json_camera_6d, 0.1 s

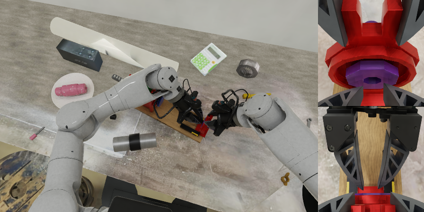R 198 52 851, -44 11 89, 49 -80 34, 32. L 166 57 907, 62 59 52, -49 81 -34, 28. Camera 965, 0 -39 -92
{"right": {"position": [0.198, 0.052, 0.851], "rotation": [-0.752, -0.589, -0.296, 0.492, -0.801, 0.343], "gripper": 0.032}, "left": {"position": [0.166, 0.057, 0.907], "rotation": [0.616, 0.041, -0.786, -0.486, 0.806, -0.339], "gripper": 0.028}}

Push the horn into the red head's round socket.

{"right": {"position": [0.199, 0.053, 0.851], "rotation": [-0.752, -0.589, -0.296, 0.493, -0.800, 0.342], "gripper": 0.000}, "left": {"position": [0.174, 0.060, 0.905], "rotation": [0.616, 0.042, -0.787, -0.486, 0.806, -0.338], "gripper": 0.026}}
